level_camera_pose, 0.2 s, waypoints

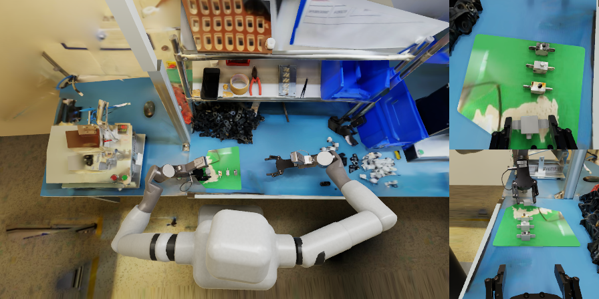R 207 1104 276, -94 35 -5, -6 0 100, 69. L -96 1157 264, 67 72 16, 24 -2 -97, 51. Camera 1203, -1 95 32, 100 1 0
R552776319406535495494500600069 L476789316567572516524498403051

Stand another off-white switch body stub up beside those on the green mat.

R552776319407536494494500600070 L477790316567572516524499403010
